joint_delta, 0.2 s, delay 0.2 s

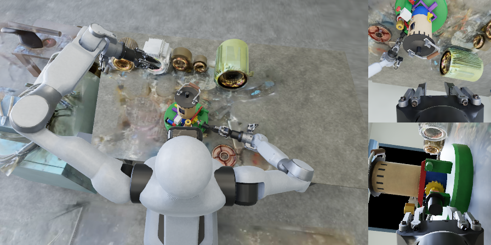R joints -36 34 -34 70 104 -34 -63, 432 -159 82, 31 95 -4, 12 -8 -99, 47. L joints -84 -41 111 -82 91 -22 -63, 539 136 500, 21 -73 -65, 96 29 -2, 37. Camera -170 2 1291, 46 0 -89, 2 -100 1

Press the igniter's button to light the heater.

R530485446498520518484501 L500500500500500500500501
